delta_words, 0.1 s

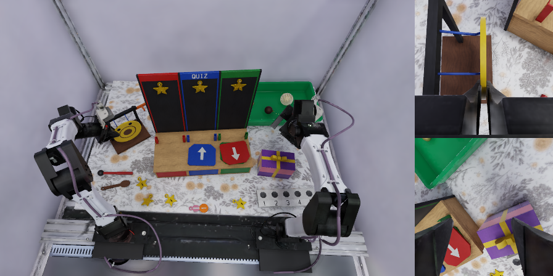R 307 810 504, 15 78 60, 77 29 -56, 85. L -379 877 542, 70 54 48, 56 1 -83, 6. Camera 999, 0 86 51, 100 -1 0

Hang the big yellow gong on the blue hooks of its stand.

R right 0 tipaway 0 L left 3 down 3 away 3 tipaway 0 close 6
